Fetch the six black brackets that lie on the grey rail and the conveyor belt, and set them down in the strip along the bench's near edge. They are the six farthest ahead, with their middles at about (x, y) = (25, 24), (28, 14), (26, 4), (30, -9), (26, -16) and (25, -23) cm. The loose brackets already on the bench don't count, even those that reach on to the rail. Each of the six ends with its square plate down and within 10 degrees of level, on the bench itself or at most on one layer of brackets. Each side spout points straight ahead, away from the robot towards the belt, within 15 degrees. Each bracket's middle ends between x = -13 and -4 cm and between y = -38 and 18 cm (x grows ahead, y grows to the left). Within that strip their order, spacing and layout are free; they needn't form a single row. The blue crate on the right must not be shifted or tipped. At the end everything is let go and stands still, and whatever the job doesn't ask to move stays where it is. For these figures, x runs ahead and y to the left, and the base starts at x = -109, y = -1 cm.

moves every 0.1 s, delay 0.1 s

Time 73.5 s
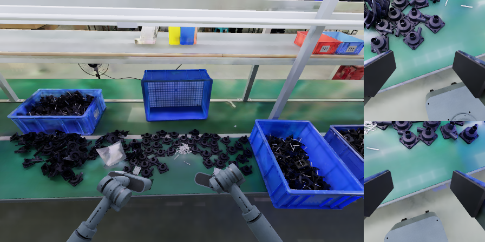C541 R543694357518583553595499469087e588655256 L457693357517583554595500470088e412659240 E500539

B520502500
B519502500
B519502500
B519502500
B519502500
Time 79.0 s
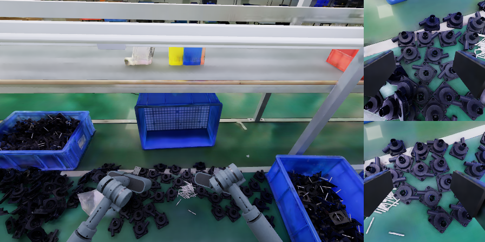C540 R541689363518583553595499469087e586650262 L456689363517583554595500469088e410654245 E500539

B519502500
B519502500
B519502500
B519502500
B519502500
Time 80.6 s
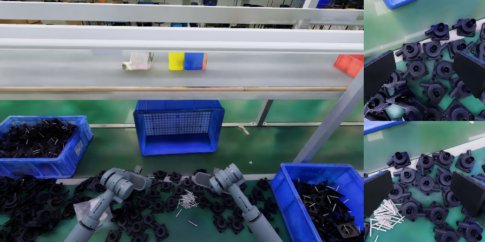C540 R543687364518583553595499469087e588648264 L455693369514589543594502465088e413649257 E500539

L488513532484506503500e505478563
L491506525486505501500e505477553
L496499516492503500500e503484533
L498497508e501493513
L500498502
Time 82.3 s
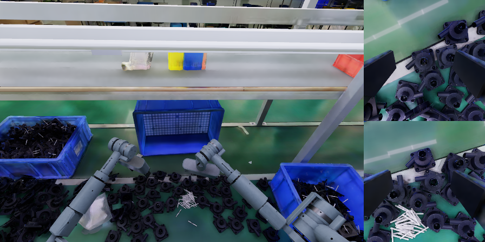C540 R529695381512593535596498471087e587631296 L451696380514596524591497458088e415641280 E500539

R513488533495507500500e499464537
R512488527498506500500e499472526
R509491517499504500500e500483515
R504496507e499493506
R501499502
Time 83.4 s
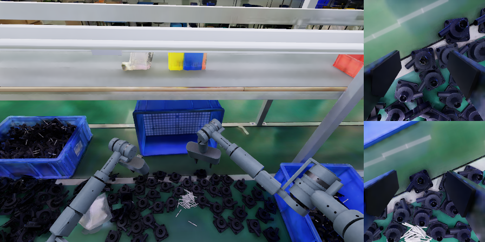C540 R534693393515595529593497463054e584618309 L451698380514596523591496458054e414641280 E500539

R498512499e486508490 L499508499498500500500e482498507
R498512499e485509489 L497508500
R496514497499500500500 L499507500499500501500
R498513498 L500508499
R499512499500500499500 L499508499498500500500e489497506
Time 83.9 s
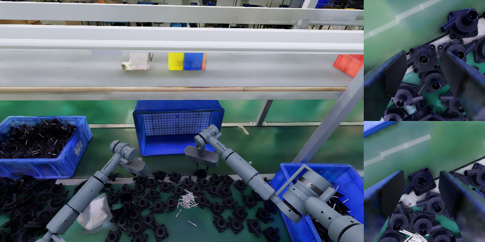C540 R533700392516594529593495463050e579620306 L451703379514597520591496458052e410640282 E500539

R499513500500500498500e487502495 L499508499e487496508
R499512500e486502495 L498508500499501501500
R499512498499501499485 L499508500499501501484
R500511499499500500485 L500506500499500501484
R500507500500500500495 L500504500500500500494
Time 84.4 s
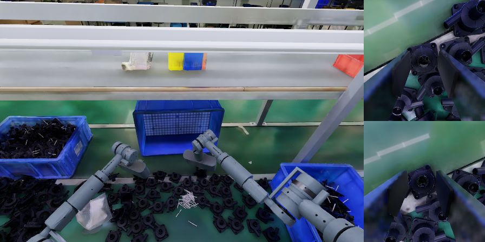C540 R532706392518594528593493463038e575621304 L451707378513598518591495458039e408640284 E500539

R500505499 L500503500e490499503
R500503500500500500464 L500502500500500500464e491498504
R500501500500500500464 L498500500500500501464
R500500500500500500482 L499500500500500500482
R500499500500500500484 L500500500500500500484
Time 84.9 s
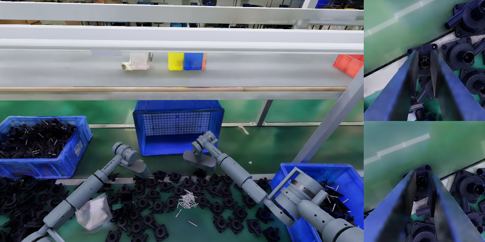C540 R532707392518594528593493463016e574621304 L451707379513597518590495458017e406639285 E500539

R500500500500500500484 L500500500500500500484
R500500500500500500484 L500500500500500500484
R500494500 L499496500
R501490500 L500493500
R499488500e499503497 L500493500
R500488501e498503496 L500492501
R500488500 L500492501
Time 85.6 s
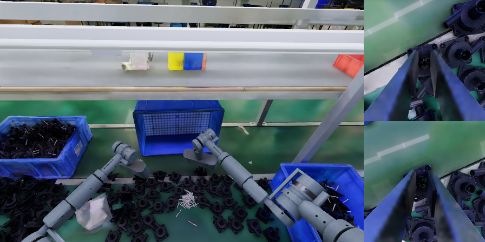C540 R533703392519594528592493463016e575621304 L450706378513598517590496458017e405639285 E500539

R500488500 L500492500e493497505
R500488501 L500492500e492497505
R500488501 L499492501
R499487501 L500492501
R499487501 L500492500
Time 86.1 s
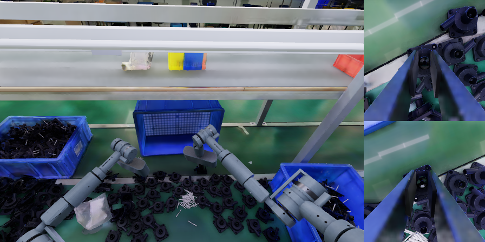C540 R532697392519594528593493463016e575621304 L451701378513598517590495458017e404638286 E500539

R500488500e497502497 L500492500
R500488500e496503496 L500493500
R499488500 L500492500
R499488501 L500492501
R500493500 L500496501e495498504
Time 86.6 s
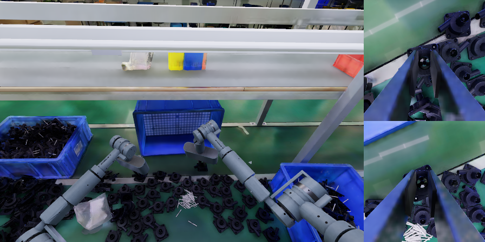C540 R532690392518594528593493463016e575621304 L451697378513598517590495458017e403638287 E500539

Le495498503
hold
hold
hold
L505499495500504500490e497500500
L521496482501516500490e492502498
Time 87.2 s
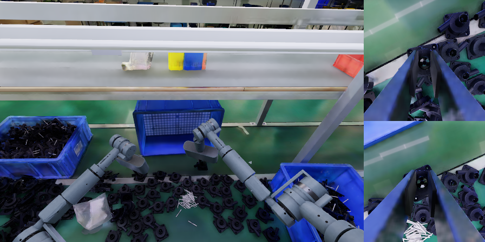C540 R532689392518594528593493463016e575621304 L452696378514598517590495456017e401637287 E500539

L540495462503531500490e485503494
L552497438503543500490e479505491
L557502410501551499490e477505490
L553504387499555497490e476505488
L542505374496554495490e477504487
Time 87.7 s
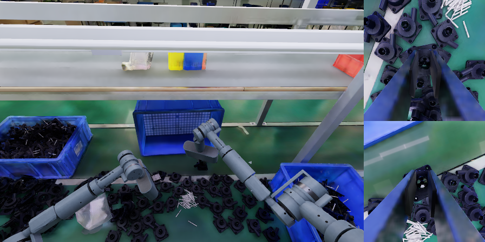C540 R532689392518594528593493463016e575621304 L476694346525597506536497407017e393639285 E500539

L528502376494547494490e480504488
L513500396495537495490e485502491
L505499435496522497490e491501494
L500500476498508499490e497501498
L499500496
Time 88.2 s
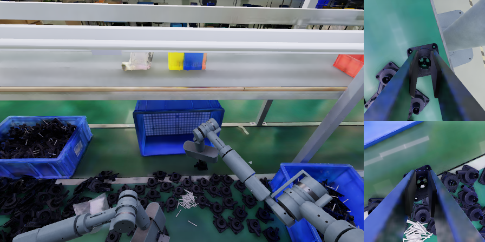C540 R532689392518594528593493463016e575621304 L487696295528594479469488406017e385641279 E500539

hold
hold
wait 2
R499501497500501500490e499501499
R498503488499504501490e498505494
R497506476498509501490e496510488
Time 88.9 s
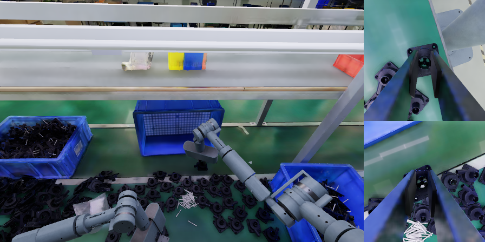C540 R532690391519594528592493461016e575622303 L487696295528594479469488406017e385641279 E500539

R497509465498514501490e494515483
R497510456497517501490e494519477
R498510448497520502490e493521473
R500508442497524502490e493523467
R504507436497527500490e491523464
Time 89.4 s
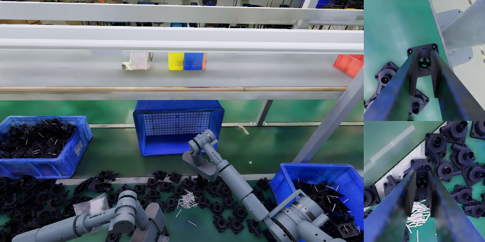C540 R532694365525596514571492430016e571632290 L487696295528594479469488406017e385641279 E500539

R506504433497530499490e490521461
R508501432498532499490e490520459
R511498430498533498490e491518457
R513495430497533497490e491515458
R513494434497532496490e491512460
